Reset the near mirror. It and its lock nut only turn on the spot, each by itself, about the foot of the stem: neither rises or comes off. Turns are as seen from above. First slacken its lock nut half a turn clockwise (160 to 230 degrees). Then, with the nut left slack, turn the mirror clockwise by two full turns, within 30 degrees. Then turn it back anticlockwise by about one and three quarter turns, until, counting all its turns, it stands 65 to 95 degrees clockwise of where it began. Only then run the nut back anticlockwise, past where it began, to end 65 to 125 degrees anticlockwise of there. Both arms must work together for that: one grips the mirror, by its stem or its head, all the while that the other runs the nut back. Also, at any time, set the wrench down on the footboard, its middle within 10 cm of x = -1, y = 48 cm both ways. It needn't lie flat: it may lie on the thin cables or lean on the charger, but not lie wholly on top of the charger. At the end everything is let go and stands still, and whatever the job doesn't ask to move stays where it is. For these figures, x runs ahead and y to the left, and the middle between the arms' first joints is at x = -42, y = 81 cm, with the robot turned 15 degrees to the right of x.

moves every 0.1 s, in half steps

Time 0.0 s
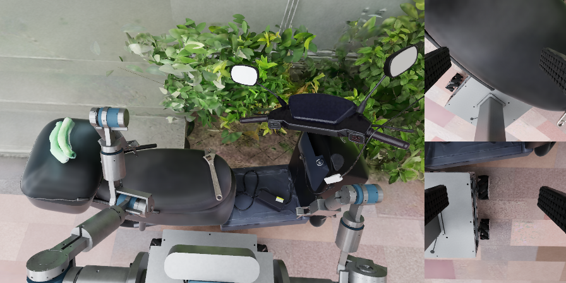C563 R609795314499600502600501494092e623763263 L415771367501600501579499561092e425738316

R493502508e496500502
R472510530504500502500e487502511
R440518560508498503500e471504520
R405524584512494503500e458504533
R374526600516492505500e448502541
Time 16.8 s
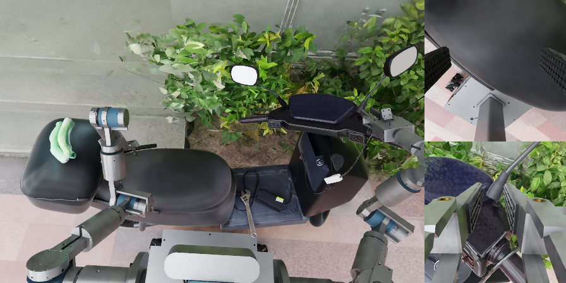C563 R648708391511562577596474507024e636726302 L415771367501600501579499561092e425738316

R509522509
R509526511
R509526511
R509526509
R509524509
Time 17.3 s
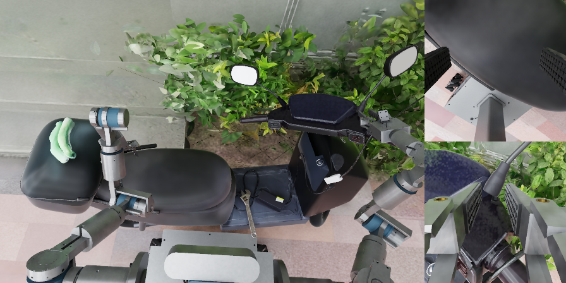C563 R650714393511562577596474507027e636730299 L415771367501600501579499561092e425738316

R506518508
R505520510
R505522514
R505522514
R505518512
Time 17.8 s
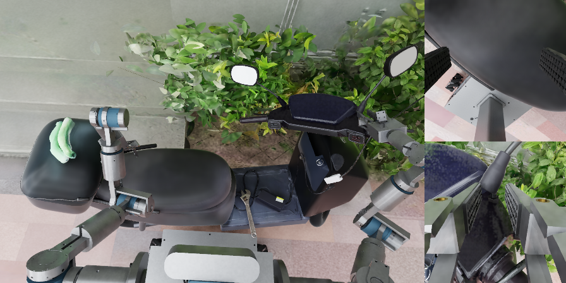C563 R652719396511562577596474507027e635734297 L415771367501600501579499561092e425738316

R503516512
R503514512
R501512510
R501510510
R501508510
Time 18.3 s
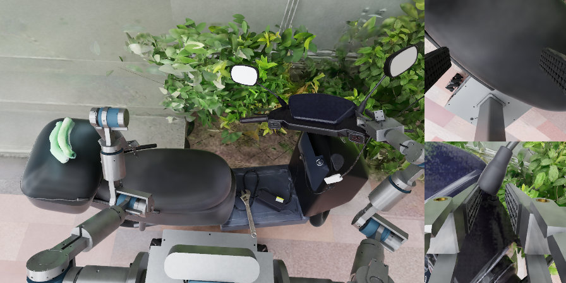C563 R653722399511562578596474507027e634735296 L415771367501600501579499561092e425738316

R502504504500500500482
R500502500500500500482
R500500500500500500488
hold
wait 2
R500500500504514494508
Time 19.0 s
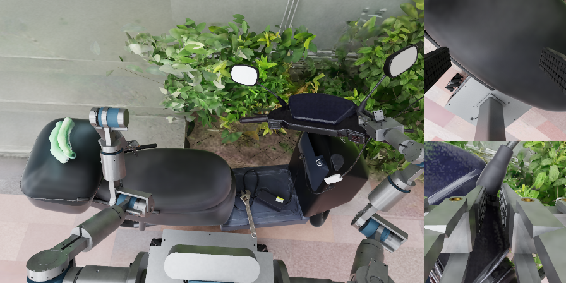C563 R653722399513562578596473505014e634736296 L415771367501600501579499561092e425738316

R500500500507526486500
R500502500509530483500
R500502500509530483500
R500500502509530483500
R500500502509528481500
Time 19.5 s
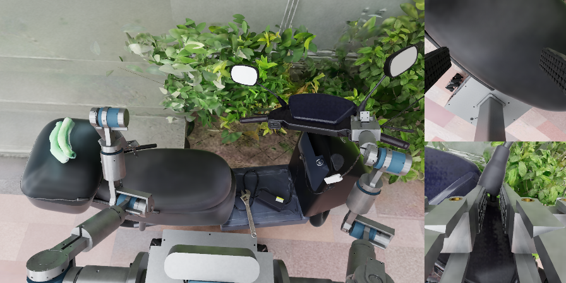C563 R653722400542551575589461476014e626743295 L415771367501600501579499561092e425738316

R500500500509528481500
R500500500509530483500
R500500500509530483500
R500500500509530483500
R500500500507530484500
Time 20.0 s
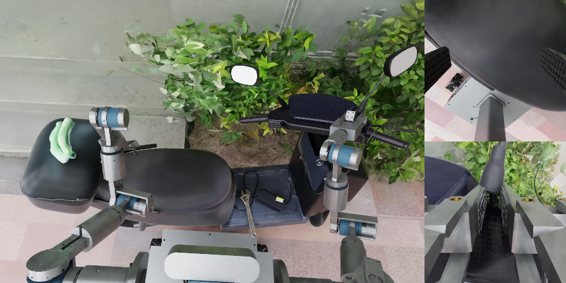C563 R653722400569537563572453449014e616746297 L415771367501600501579499561092e425738316

R500500500507530484500
R500500500509530483500
R498498500509528481500e445498517
R498498500503516490518e463500510
R496502500500504498518
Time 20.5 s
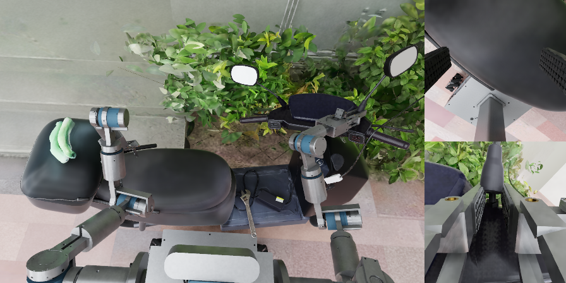C563 R654721399584524548553448433023e606746300 L415771367501600501579499561092e425738316

R500500500500500500514
hold
hold
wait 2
R500500500495486508500
R502498498491470515500
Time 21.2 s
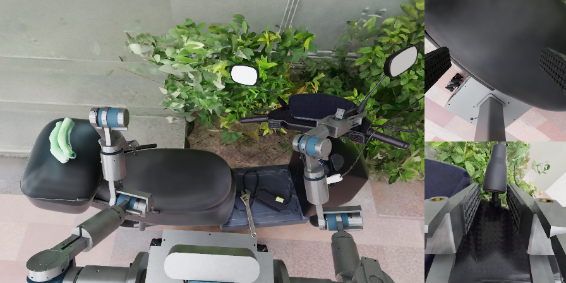C563 R653722400579529554560448439030e608746300 L415771367501600501579499561092e425738316

R502498498491466519500
R502500500491468519500
R502502500491468519500
R504500500491466519500
R504498500491466519500
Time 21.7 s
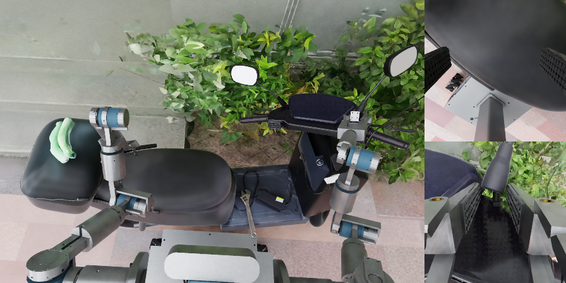C563 R653723400553546571584456467030e619745296 L415771367501600501579499561092e425738316

R502498498491468519500e530480502
R502498498489468519500e528476506
R502498500489466521500
R502496500491466521500
R502498500491468519500
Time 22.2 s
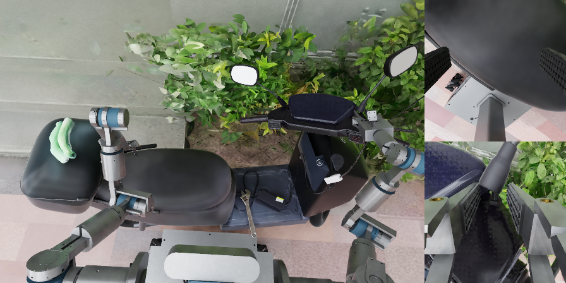C563 R652723400519560578595470500030e628739297 L415771367501600501579499561092e425738316

R500498500491468519500
R498498498489468519500
R500498498495482512479
R502496500500496504479
R500500500500500500486
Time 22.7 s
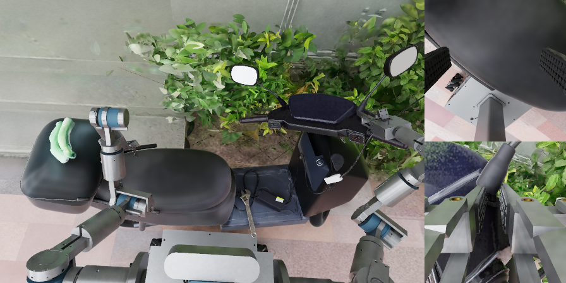C563 R653722400500565576596480517014e633732299 L415771367501600501579499561092e425738316

hold
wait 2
R502500500505514492508
R502498500509530483500
R500502500509534481500
R500502500511534481500
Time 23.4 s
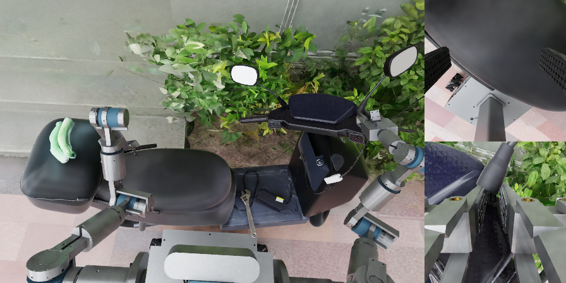C563 R653722400522559578595469496014e628738297 L415771367501600501579499561092e425738316

R500502500511532481500
R500502500509532481500
R500500500509534481500
R502500500511534479500
R500500500511534481500
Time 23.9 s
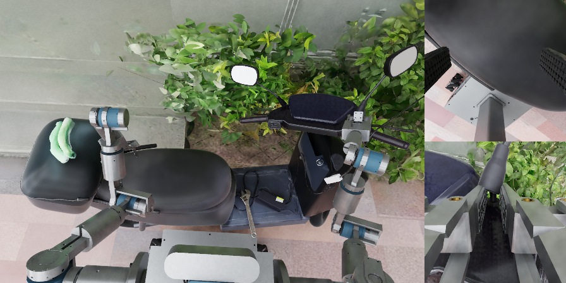C563 R653722400555545571582456464014e618746296 L415771367501600501579499561092e425738316

R500500500509534481500
R498500502509534481500
R500498500511534481500
R500498500509532479500
R498500500509532479500
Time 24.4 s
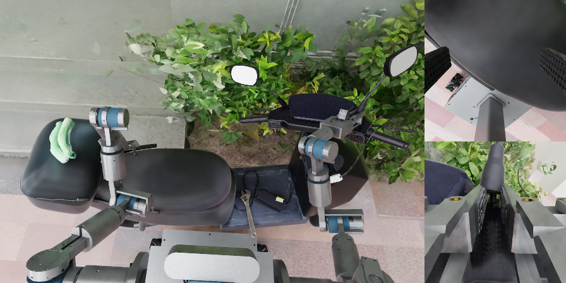C563 R653722400581527552558449436014e607747299 L415771367501600501579499561092e425738316

R498500500505518488500
hold
hold
hold
R500500500500502502518
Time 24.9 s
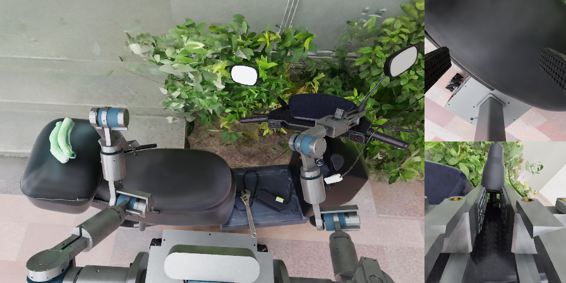C563 R654721400584523548553448433016e605747300 L415771367501600501579499561092e425738316

R500500500500502502518
R500500500495486508514
R502498500491470515500
R504500498491466519500
R502502500489468521500
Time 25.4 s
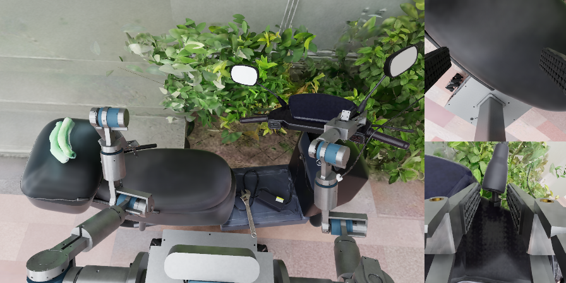C563 R653722400570536562571450450030e611747297 L415771367501600501579499561092e425738316

R502500500489468521500e528494494
R502498500491466521500e530492494
R502500500491468521500
R502500500491468519500
R500500500491466519500
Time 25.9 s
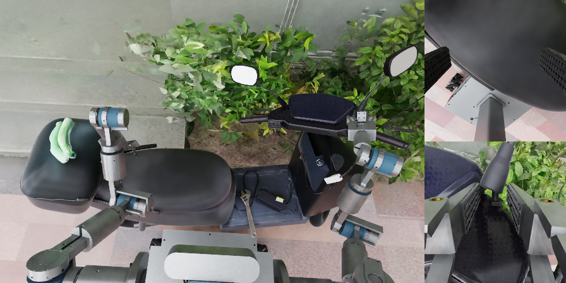C563 R653723400540552575590460480030e620744297 L415771367501600501579499561092e425738316

R502500500489468521500
R502498500489468521500
R500498500491466521500
R498498500491468521500
R496500500489468521500
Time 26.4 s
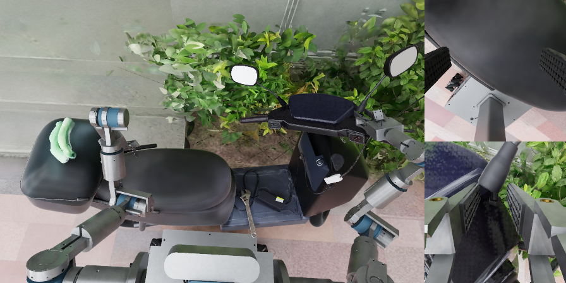C563 R652723400506564577596476512030e629735299 L415771367501600501579499561092e425738316

R498498500495482512479
R502496500498496504479
R498500500500500500486
hold
hold
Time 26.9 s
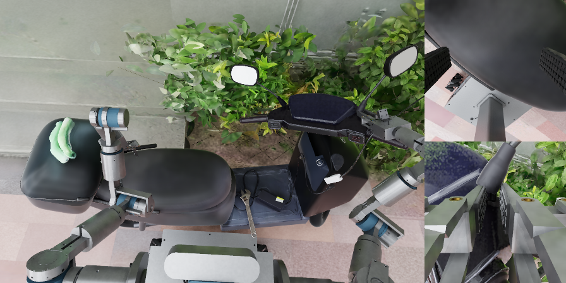C563 R653722400500565576596480517014e632732300 L415771367501600501579499561092e425738316

hold
R500500500504514494508
R500500500509528485500
R500502500511534481500
R500502500509534481500
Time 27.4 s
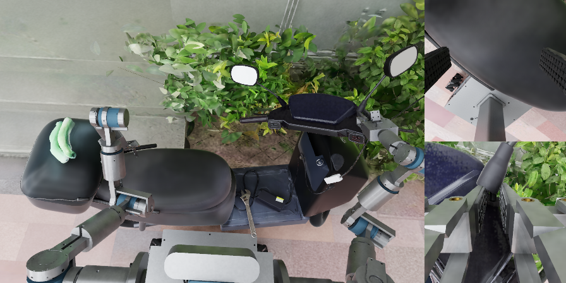C563 R653722400522559578595470496014e626739298 L415771367501600501579499561092e425738316

R500502500509532481500
R500500500511532479500
R498502500511534479500
R500500500509534481500
R500500500509534481500
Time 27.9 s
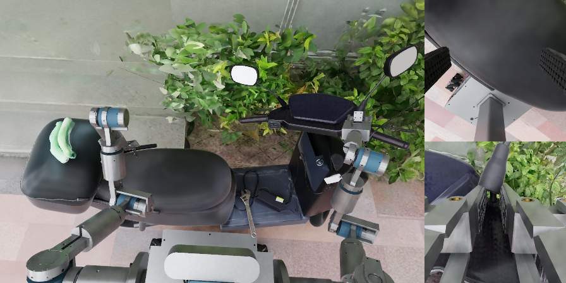C563 R653722400555545570582456464014e616746296 L415771367501600501579499561092e425738316

R498500502511534481500
R500500500509532479500
R498500500509532479500
R498500500509534481500
R498500500509534481500
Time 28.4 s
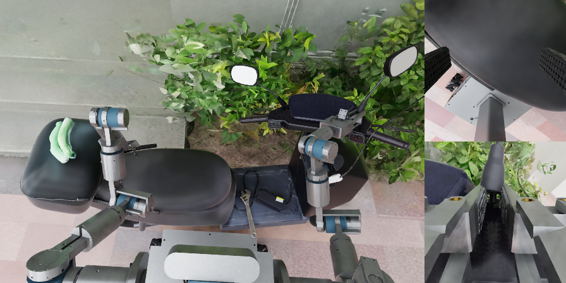C563 R654722400581527552558449436014e605748299 L415771367501600501579499561092e425738316

R496500500505518488500
R498500500
R498500500
hold
hold
R500502500500500500514
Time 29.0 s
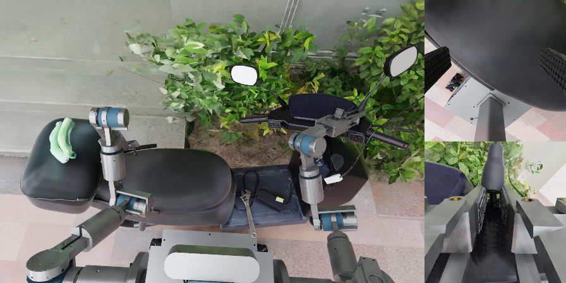C563 R654721400584524548553448433015e603747300 L415771367501600501579499561092e425738316

R500502500500500502510
R498500500500500502507
hold
hold
hold
R486492495498496502513
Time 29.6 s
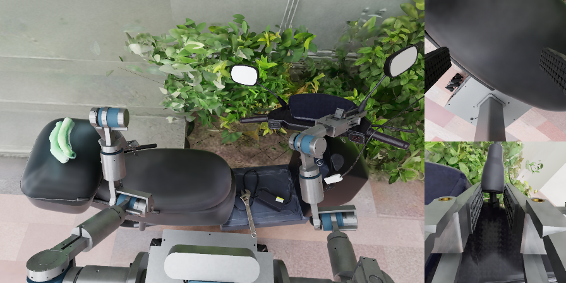C563 R653721399584525548553448433025e602746301 L415771367501600501579499561092e425738316

R473482492498492502513
R475458512496488506510
R482436533495482510500
R500452534505488514496
R516482525513496513495e488492507
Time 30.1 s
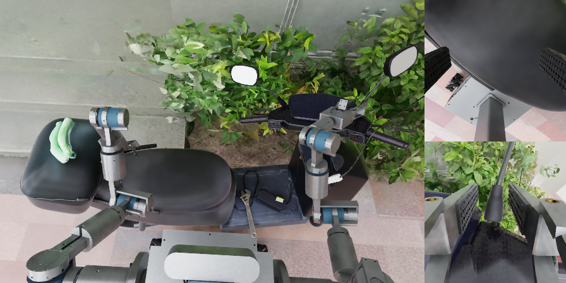C563 R650712404576531557564453440033e601741305 L415771367501600501579499561092e425738316

R519496521513498513500e488500499
R515498517511498511500
R517496517511500511500
R519494519513500513500
R521496519513498513500
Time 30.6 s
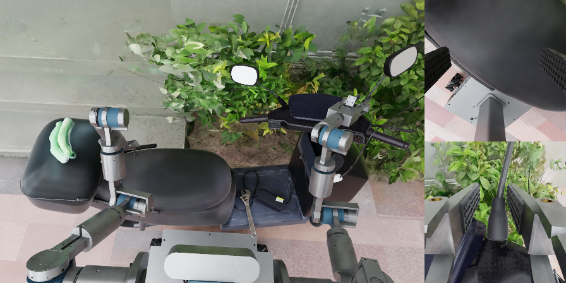C563 R654711409572533561570467436031e601741305 L415771367501600501579499561092e425738316

R517496517513498511500
R517496517513500511500e492500500
R519494519513498513500e490498503
R517494519513498513500
R515496517511500511500
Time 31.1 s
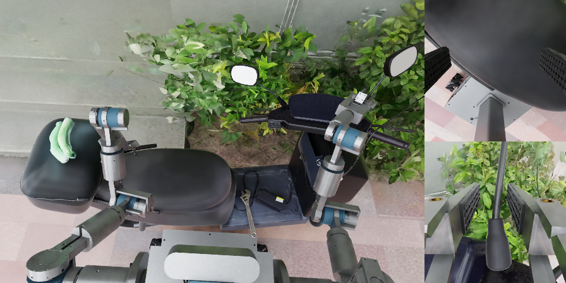C563 R659710414567534566573483434031e601740305 L415771367501600501579499561092e425738316

R515496515511500509500
R515496513511498509500
R513496513509498509500
R513496511506500508500
R511498509506500506500
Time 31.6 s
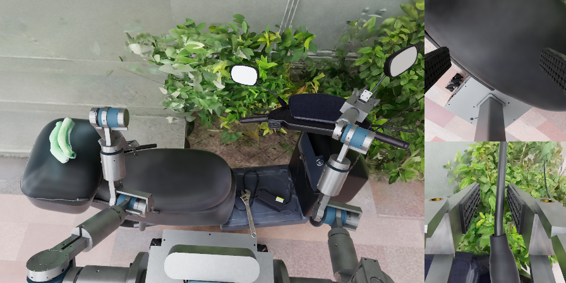C563 R662710417564534569575493434031e602740306 L415771367501600501579499561092e425738316

R509496509506500506500
R506498508504500506500
R506498508504498506500
R506496508506498504500
R506498506506500504500e490500501
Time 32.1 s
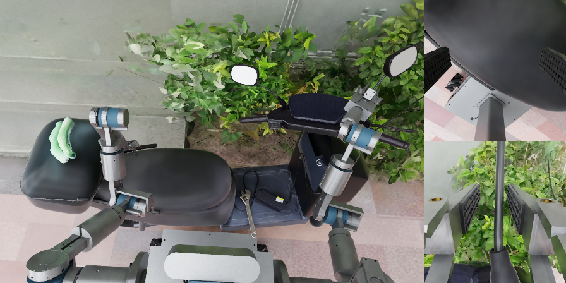C563 R664709419562533571575500434031e603739306 L415771367501600501579499561092e425738316

R506498506e488498503
R504498506502500504500
R504498504504500504500
R504498504
R504498504502500504500
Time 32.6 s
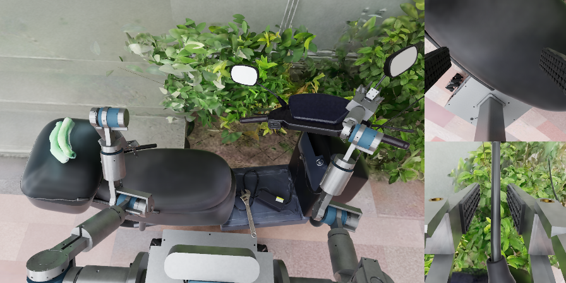C563 R665709420562533572575503434031e602739306 L415771367501600501579499561092e425738316

R504498504
R502498504504500502500
R502498504
R504498504502500504500
R504498504
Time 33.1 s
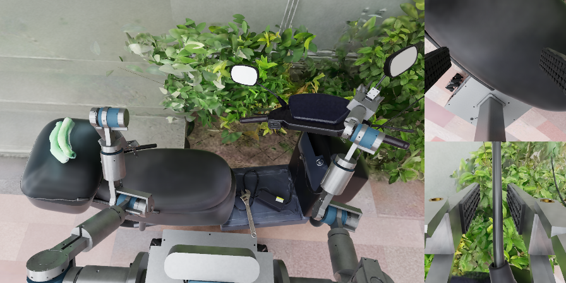C563 R666709422560533573575507434031e602739306 L415771367501600501579499561092e425738316

R502498504502500502500
R504498504502500502500
R504498502504498502500
R504498502504498504500
R502500502e492498502
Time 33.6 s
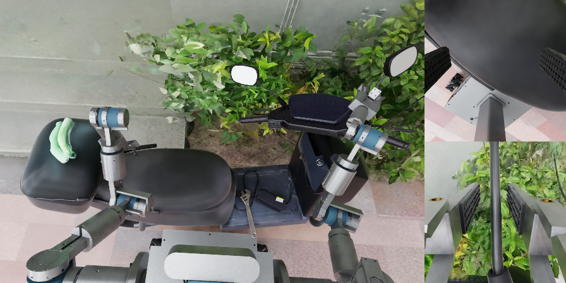C563 R667709422559533574575510435031e603739306 L415771367501600501579499561092e425738316

R500498502500500500477e490496503
R498498502500500500477
R500498500500500500486
hold
hold
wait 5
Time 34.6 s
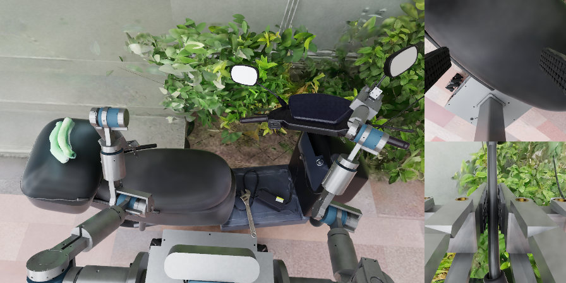C563 R667709422559533574576509435009e602739306 L415771367501600501579499561092e425738316

R501494492513502511500
R501486482525502522500
R496480474526498524500
R494480472523496521500
R490484475519494513500
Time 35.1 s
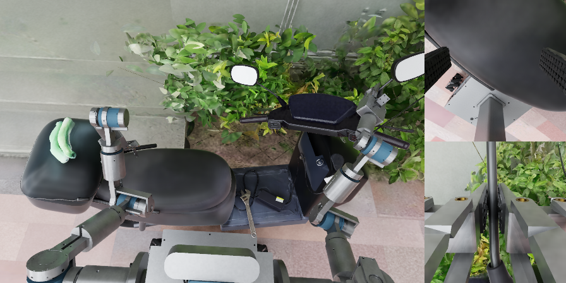C563 R667705417553528580572535440009e601743302 L415771367501600501579499561092e425738316

R489486479514492507500
R489486481512492505500
R489490479510492499500
R485490479508490496500
R483490479506490494500
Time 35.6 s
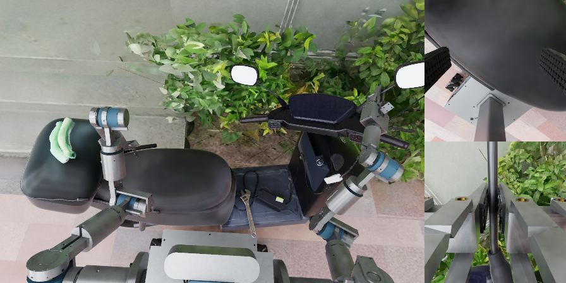C563 R664701411546520586575542450009e603749296 L415771367501600501579499561092e425738316

R483490479504490494500
R483492479501488488500
R481494479501488482500
R479496481501488482500
R483498483499490484500
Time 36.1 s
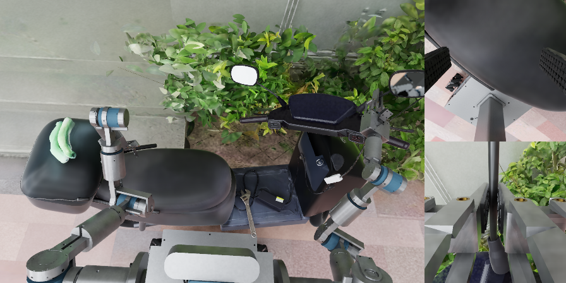C563 R659699406539513591584535458007e608755287 L415771367501600501579499561092e425738316

R481498483497490480507
R477498483496490474507
R477498483496490474506
R475500486494490474500
R475502488494490472500
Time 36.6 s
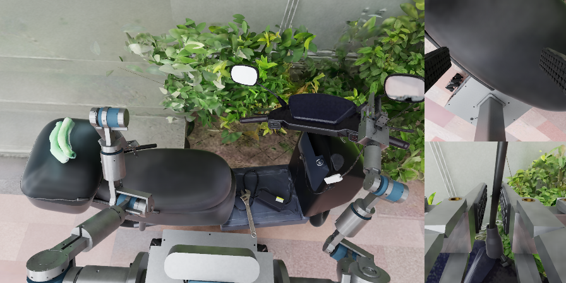C563 R654699402534509594592515465015e615758278 L415771367501600501579499561092e425738316

R475502490494492474500
R473502492494492470500
R472504494492490464500
R478504495494494474500
R482504495494494474500
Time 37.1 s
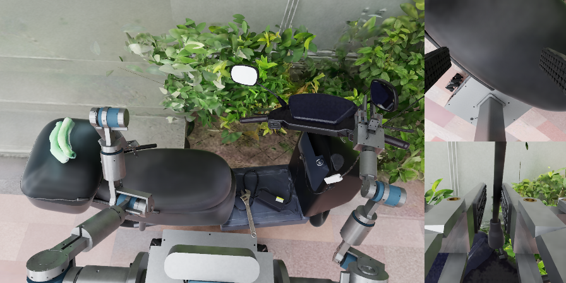C563 R648700400530506595595491471016e622760271 L415771367501600501579499561092e425738316

R480506495490492467500
R478508497490494463500
R478510497490496461500
R480512501489498459500
R482510505490498461500
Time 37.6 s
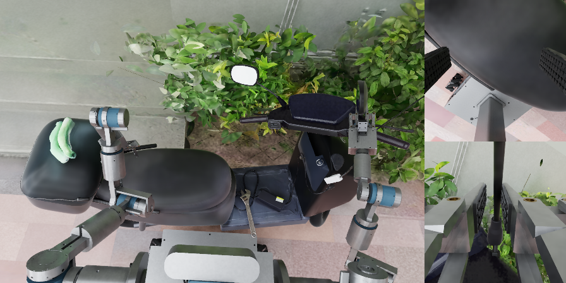C563 R643702400527505596587457477016e630758266 L415771367501600501579499561092e425738316

R485510509488498461500
R485512511486498463500
R485512511486498463500
R485512513486498463500
R487512517486500463500
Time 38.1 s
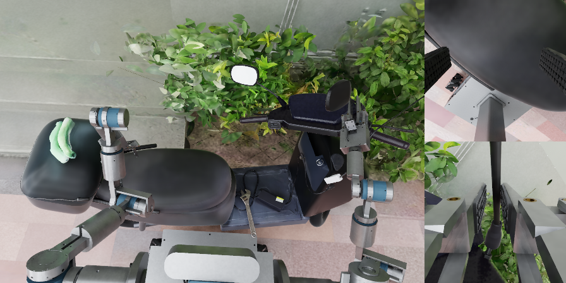C563 R638704403528507596568428486016e636754268 L415771367501600501579499561092e425738316

R491512519484500463500
R493510522482500465491
R496510526480500467491
R497506516487500479495
R497506516489500487500
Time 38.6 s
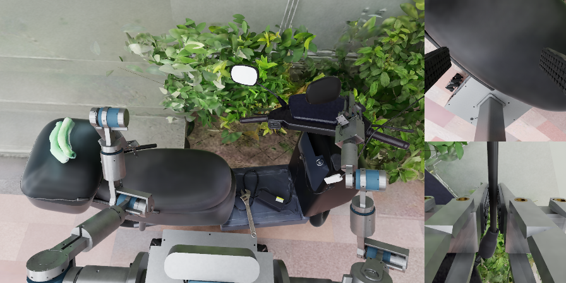C563 R637707408530514594547412498008e639749276 L415771367501600501579499561092e425738316

R499510522487500483500
R500512526485500483500
R501510518489500487500
R503508518490502493500
R505510524488502495500
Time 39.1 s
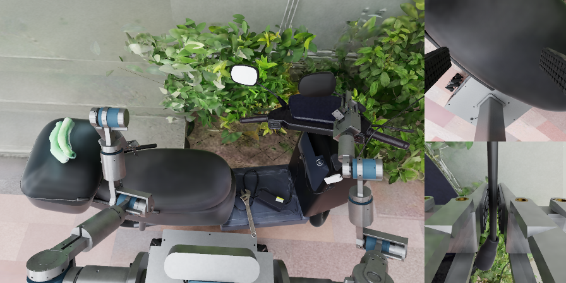C563 R637710414533521592537408508008e638745283 L415771367501600501579499561092e425738316

R508512526488502495500
R507512524488502495500
R509510523488504499500
R513510523490506505500
R515508521492506506500
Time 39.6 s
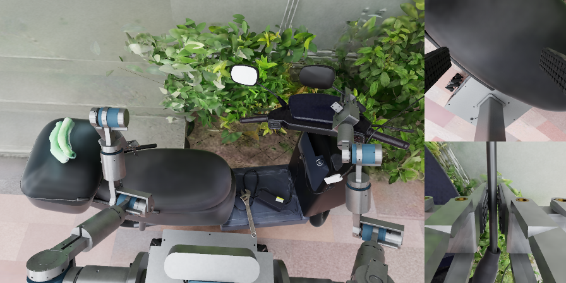C563 R639714420536531588538409516009e634741292 L415771367501600501579499561092e425738316

R513508521492506506500e472492528
R517506519495506510500e468492528
R521504517497508514500
R521502517499510516500
R521500517499510514500
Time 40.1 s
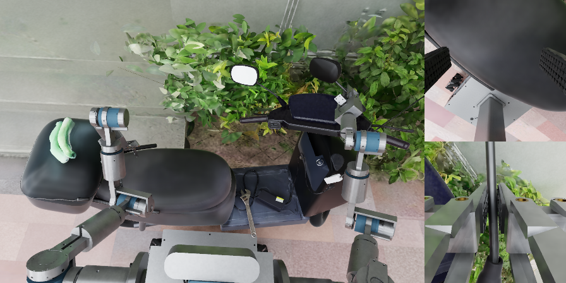C563 R643716425538539584550415517008e628738299 L415771367501600501579499561092e425738316

R523500515501510516506
R525496512503512520506
R525496512503512520505e467490524
R525498510505514524500e463494522
R525500508508516530500
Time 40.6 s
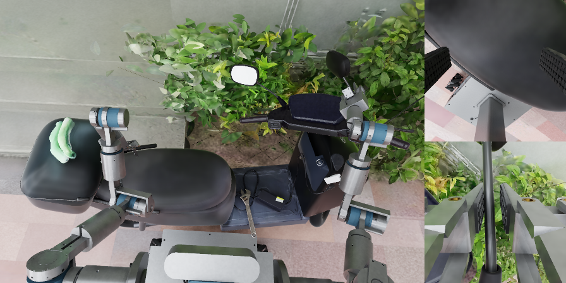C563 R650717428539545580569428507015e622735304 L415771367501600501579499561092e425738316

R516498505505510516500
R516498503507510516500
R522498505510516525500
R524496504512518529500e471494514
R522496503514516527500e471498510
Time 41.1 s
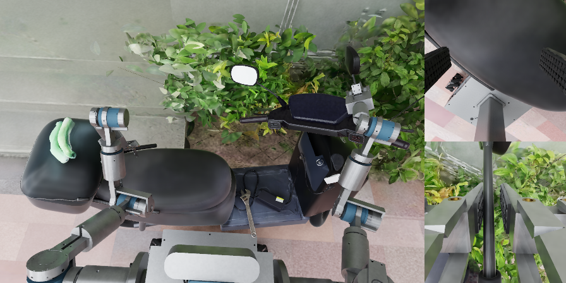C563 R655717429540547579584446490015e617734307 L415771367501600501579499561092e425738316

R518498501514516527500
R518496499514516529500
R518494497514516529500
R518494495516518527500
R516494495516518527500
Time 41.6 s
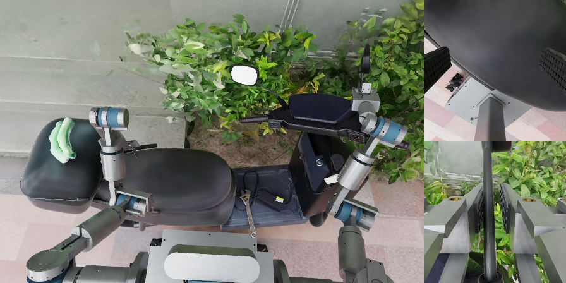C563 R659716428539547579592475469015e613733308 L415771367501600501579499561092e425738316

R516492495516516527500
R516492493518514527500
R515490491518514527500
R510494493509508515500
R508494494509508515500
